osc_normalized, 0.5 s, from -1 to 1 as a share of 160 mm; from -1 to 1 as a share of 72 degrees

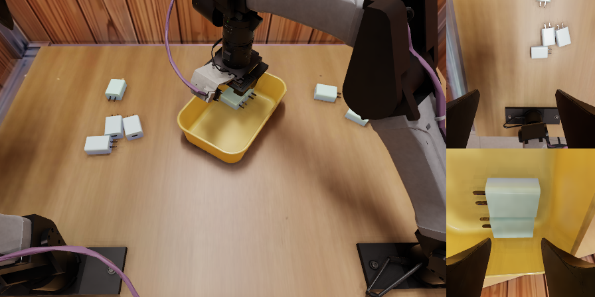R 403 -15 48, 4 3 -100, 62 79 5, 57. L 267 356 298, 45 0 -90, -1 -100 -1, 87. Camera -59 40 504, 51 -1 -86, -2 -100 1

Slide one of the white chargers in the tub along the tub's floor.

[-0.015, -0.025, -0.034, -0.017, 0.011, 0.003, -0.31, 0.000, 0.000, 0.000, 0.000, 0.000, 0.000, -1.00]
